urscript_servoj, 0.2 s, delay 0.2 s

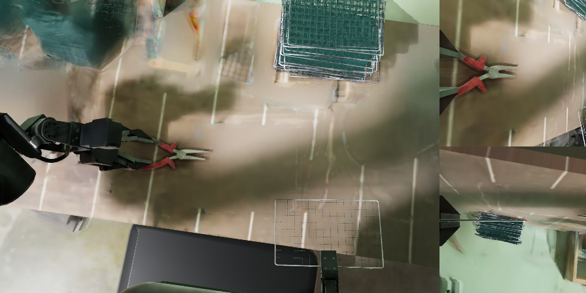R joints 37 -37 55 -101 63 52 -47, 124 -173 93, 97 14 -20, 17 17 97, 3. L joints 11 43 -22 -85 -5 -9 -52, 263 200 23, 8 -70 -70, -99 -12 0, 35. Camera 158 28 907, 16 3 -99, 18 -98 0
servoj([0.6446, -0.6406, 0.9684, -1.7586, 1.1035, 0.9144, -0.8267]) # right
rq_move(248) # right
servoj([0.1858, 0.7445, -0.3804, -1.4901, -0.0832, -0.1643, -0.9094]) # left
rq_move(171) # left

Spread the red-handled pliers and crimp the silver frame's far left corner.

servoj([0.4531, -1.0004, 1.1227, -1.9833, 1.8316, 0.8660, -0.1558]) # right
rq_move(255) # right
servoj([0.2166, 0.7690, -0.3617, -1.5685, -0.0678, -0.1153, -0.9110]) # left
rq_move(153) # left
